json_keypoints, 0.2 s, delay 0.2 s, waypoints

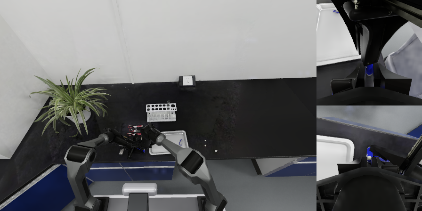R 297 53 85, 3 20 -98, -24 95 19, 7. L 294 71 45, -16 -74 -65, -98 17 6, 12. Camera -56 -58 921, 63 2 -77, 0 -100 -3
{"right": {"points": [293.5, 28.3, 202.6, 300.3, 39.6, 82.5, 293.8, 65.7, 87.8]}, "left": {"points": [313.6, 159.8, 123.4, 278.3, 73.6, 46.1, 309.9, 68.2, 44.3]}}

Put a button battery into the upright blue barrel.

{"right": {"points": [296.1, 29.1, 202.8, 301.9, 41.2, 82.9, 296.2, 64.1, 87.4]}, "left": {"points": [312.8, 159.1, 123.8, 283.8, 72.0, 46.0, 303.5, 68.7, 44.9]}}
